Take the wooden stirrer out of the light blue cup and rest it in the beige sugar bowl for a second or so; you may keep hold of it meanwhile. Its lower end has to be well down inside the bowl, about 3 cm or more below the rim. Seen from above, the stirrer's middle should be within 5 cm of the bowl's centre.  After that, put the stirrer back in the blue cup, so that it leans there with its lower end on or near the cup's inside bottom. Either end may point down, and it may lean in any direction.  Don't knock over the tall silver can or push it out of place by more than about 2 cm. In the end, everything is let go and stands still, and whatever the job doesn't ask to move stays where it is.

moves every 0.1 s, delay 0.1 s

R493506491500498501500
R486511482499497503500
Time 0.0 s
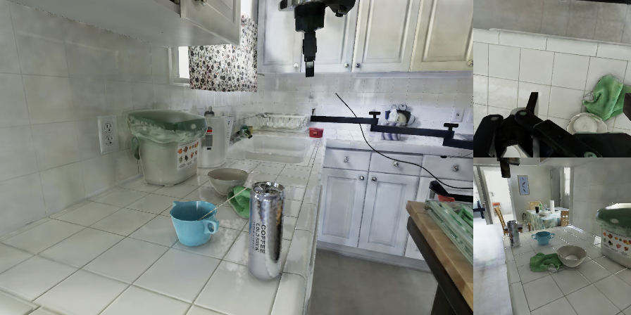C514 R554494434512599512475515404084e647413363

R474521468499494505500
R464529457498493507500
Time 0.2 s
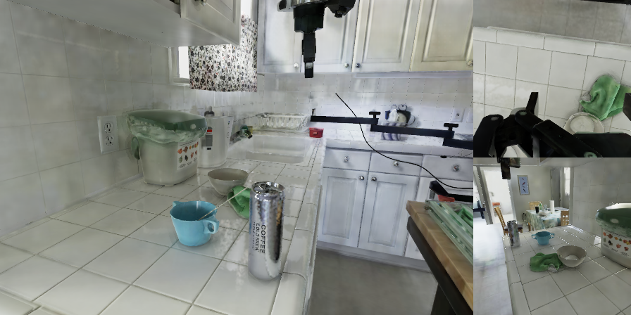C514 R552496432511599512476514404084e646413363

R457535447498492509500
R454539442497492510500
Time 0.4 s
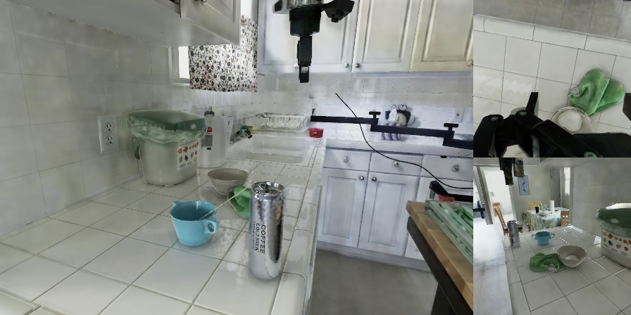C514 R546500425508599511481512403084e646413363

R453541440497491510500
R452541440497491510500
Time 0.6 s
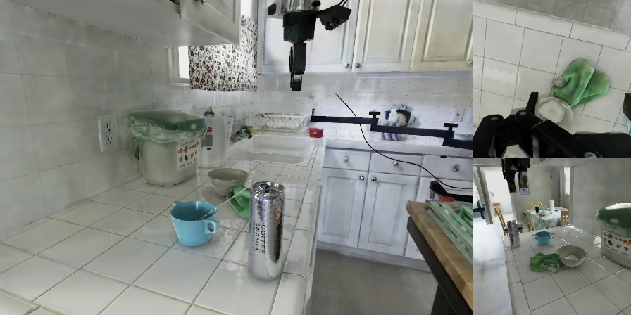C514 R538506416502599510486510402084e645413362

R452540440496492510500
R451540441496492510500
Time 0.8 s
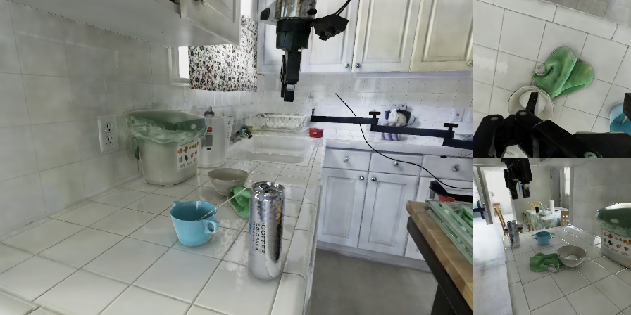C514 R531512407497600508491508401084e642413363

R451541442496492509500
R451541442496492509500
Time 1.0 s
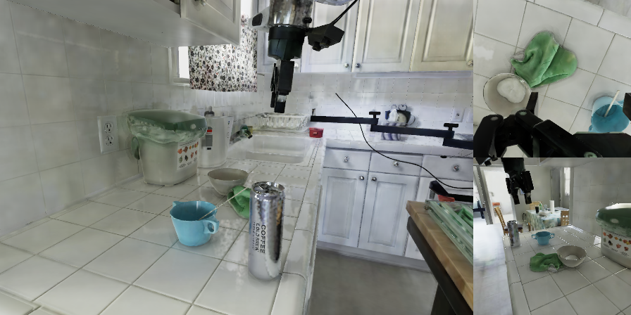C514 R524518397492599506496506400084e638413363

R454544447496493508500
R457545452495493508500
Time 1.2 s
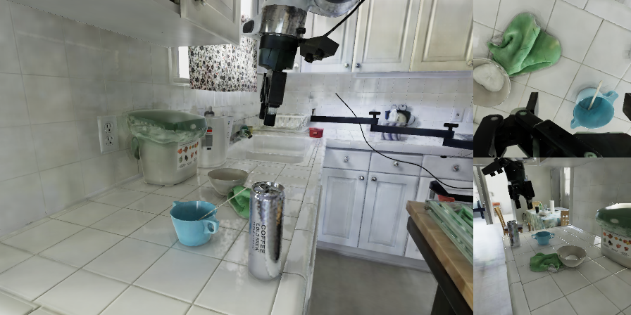C514 R516524388488599504501504400084e633414363

R467544466496494507500
R475541478497495506500
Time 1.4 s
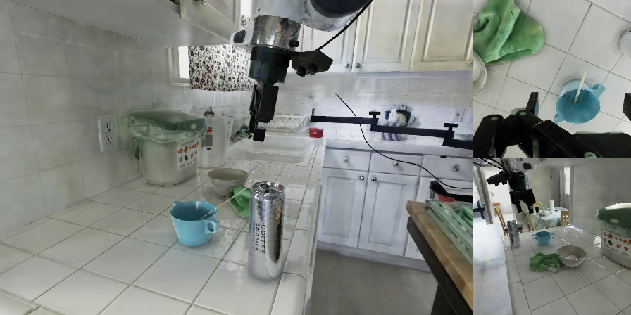C514 R510531381484599501505502400084e627415364

R485527491498496504500
R491514497499497503500
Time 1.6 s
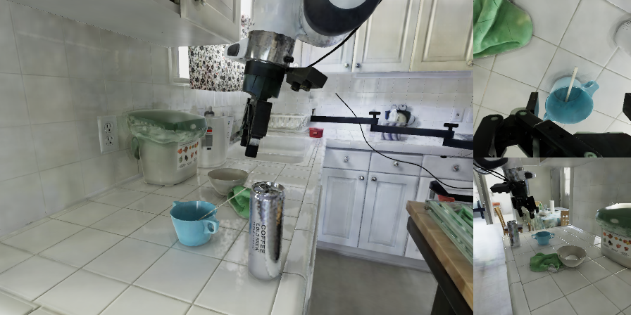C514 R507537377482598500507501400084e622416364

R495503500499498502500
R496497500
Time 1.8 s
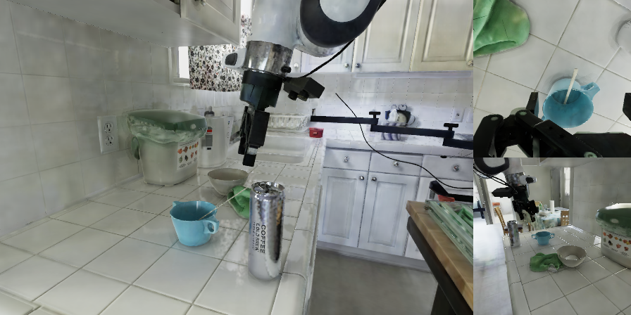C514 R506540377481598499508500400084e620417364

R497496500
R497496500
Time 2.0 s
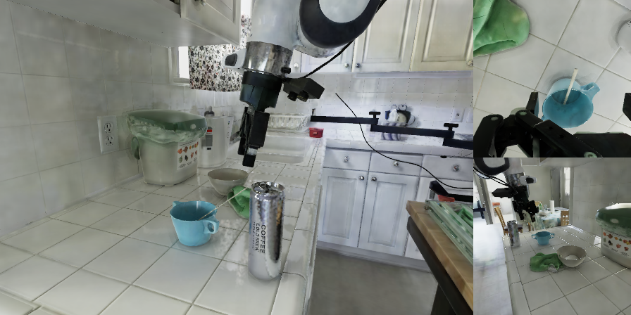C514 R506540377481598499508500400084e619417364

R497497501
R499497501
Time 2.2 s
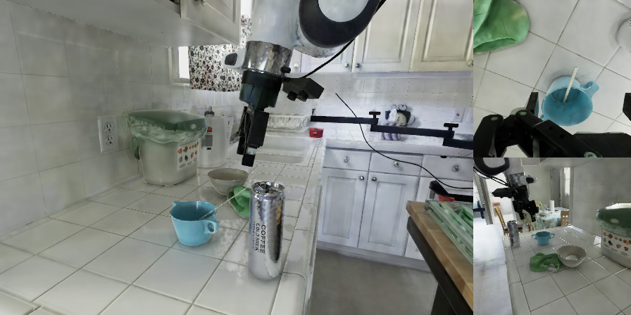C514 R506540377480598498508500400084e619417364

R500498501
hold
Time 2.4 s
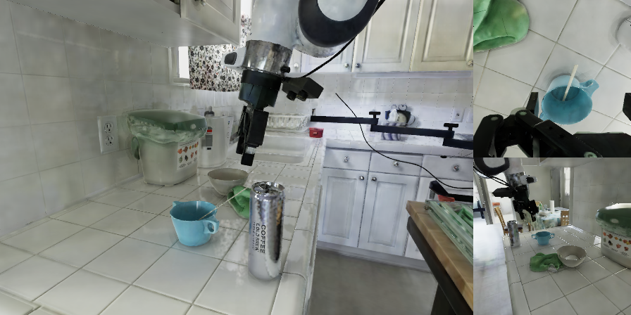C514 R505539377480598498509500400084e619417364

hold
hold
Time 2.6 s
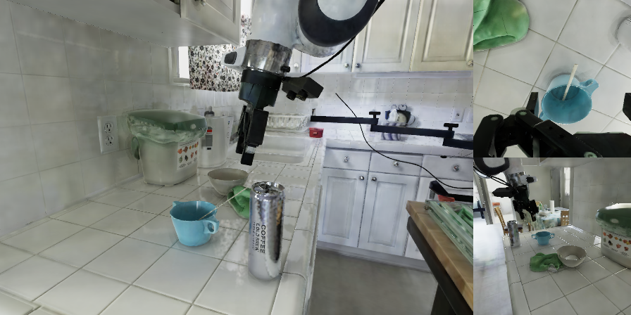C514 R505539377480598498509500400084e620417364

hold
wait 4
R499515499500501500478
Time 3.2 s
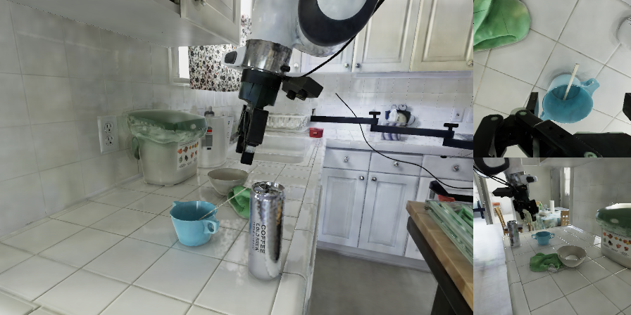C514 R505539377480598498509500400084e620417364

R498527498500502500478
R496535497500502500481
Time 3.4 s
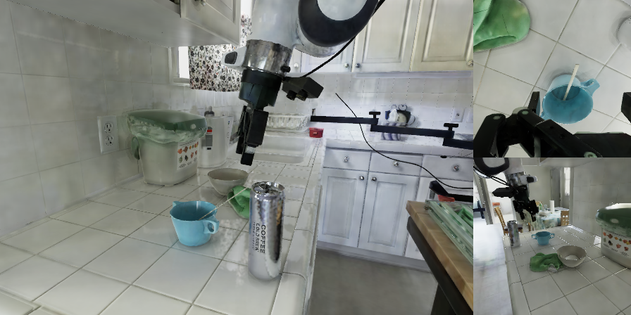C514 R505540377479598498509500400077e619417365

R496532497500502500490
R494530497500503500477
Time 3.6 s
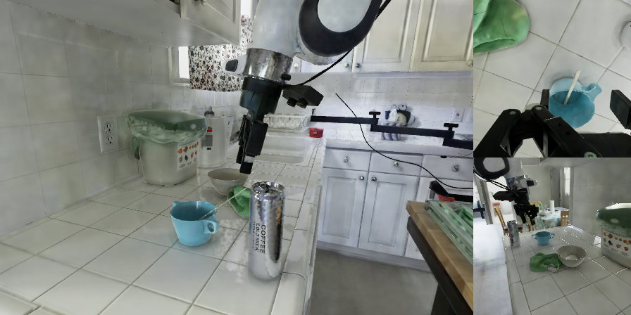C514 R505544377479598498509500400063e617418365

R494526497500503500478
R494523496500503500478
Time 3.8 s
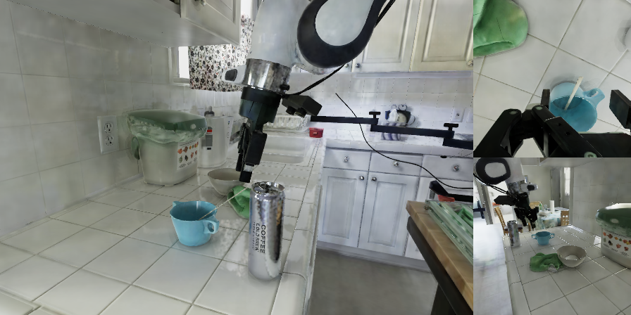C514 R505548377480598498509500400059e614419365

R494521496500503500484
R494519495500504500493
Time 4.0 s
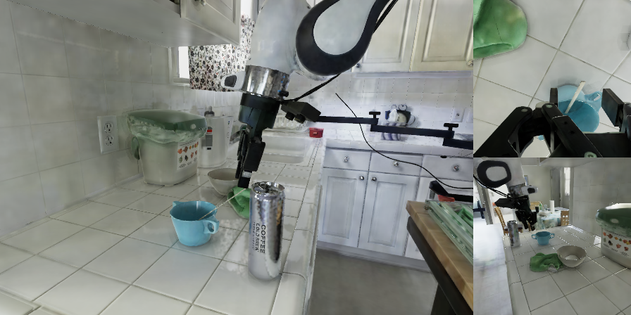C514 R505550377480598498508500400044e613420366

R494517495500504500500
R494516496500503500500
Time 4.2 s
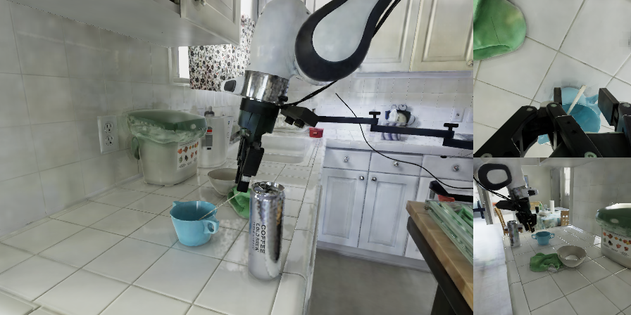C514 R505553377480598498508500400040e611420366

R494515496
R494515496500503500500
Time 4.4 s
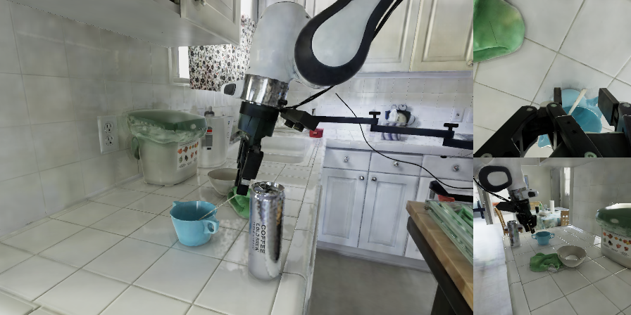C514 R505554377480598498507500400040e610421366

R494512496
R494510496
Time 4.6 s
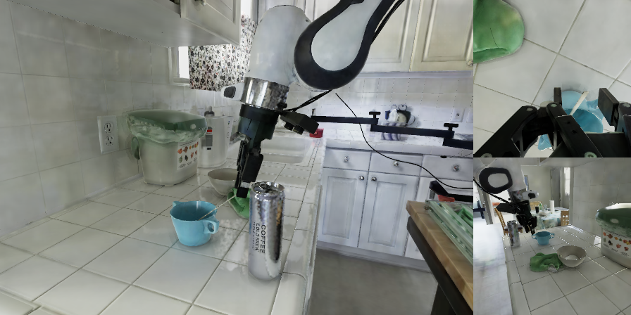C514 R505555377480598498507500400040e609421366

R494507496
R494506496
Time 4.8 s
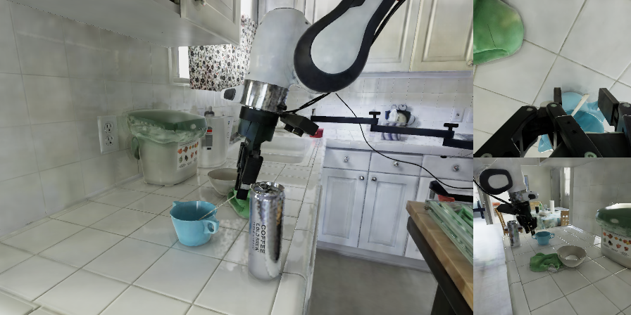C514 R505556377480598498507500400040e609422366

R494505496
R494505496
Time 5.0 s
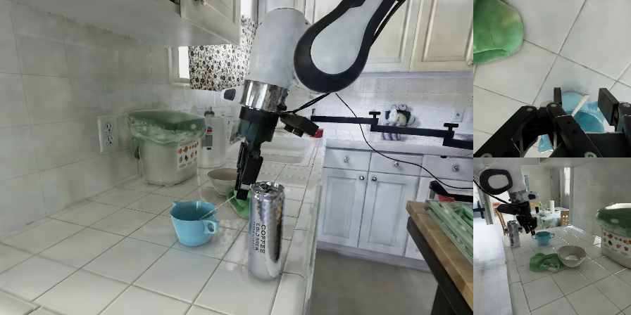C514 R505556377480598498507500400040e608422366

R494505496
R495504498
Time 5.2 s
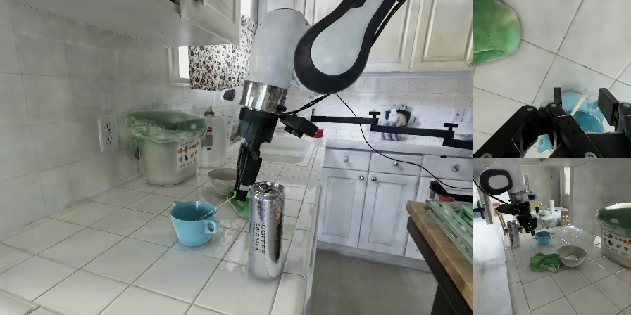C514 R504557376479598498505499400040e608422366

R497503500
R499501502
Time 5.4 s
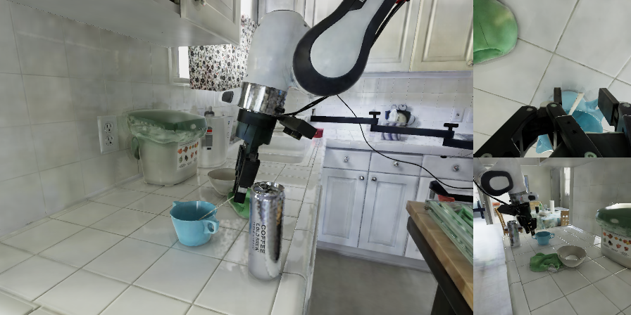C514 R503557375479598498505499400040e607422366

R500500502
R501499502
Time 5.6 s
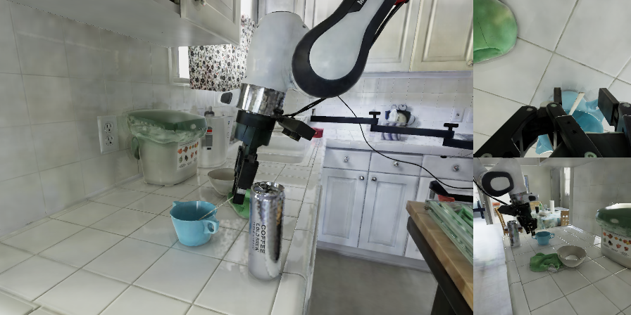C514 R503558375479598499505499400040e606423366

R501498502
R501499502
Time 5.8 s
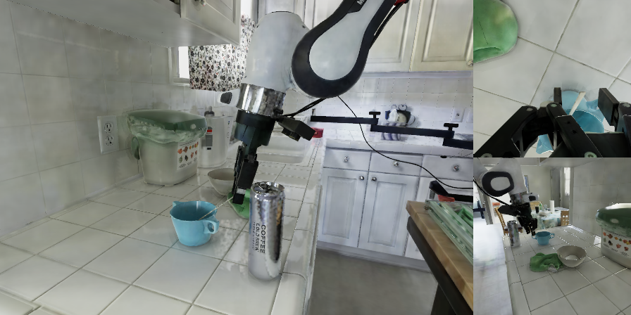C514 R503558375479598499505500400040e606423366

R501499501
hold
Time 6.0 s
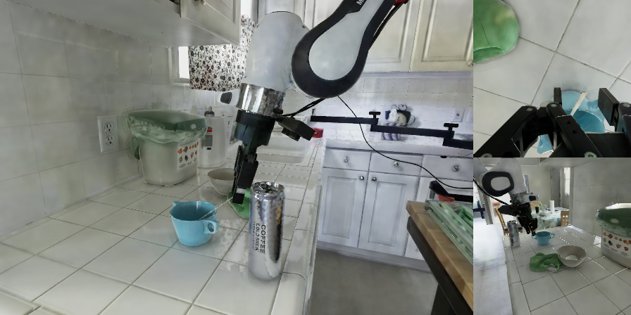C514 R503558376479598499504500400040e606423366

hold
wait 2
R501499499500500500460
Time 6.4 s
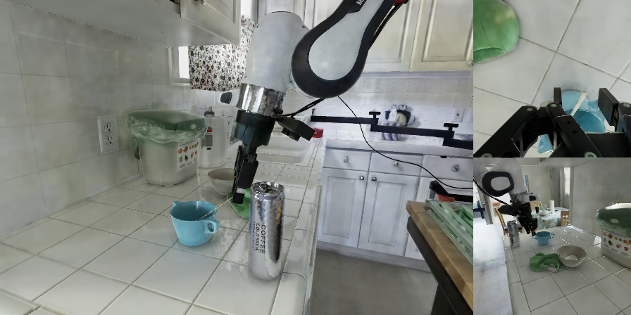C514 R503558376479598499504500400040e606423366

R501499499500500500460
R501499499500500500463
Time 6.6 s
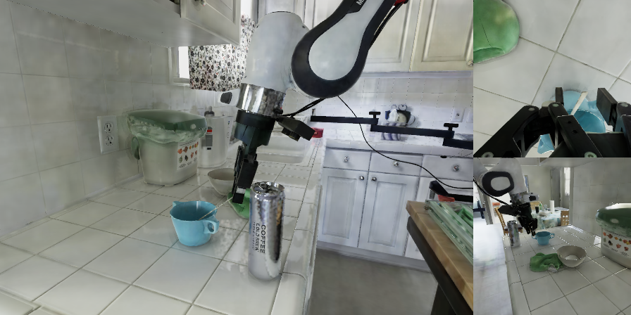C514 R503558376479598499504500400033e606423366

R501499500500500500473
R501499500500500500482
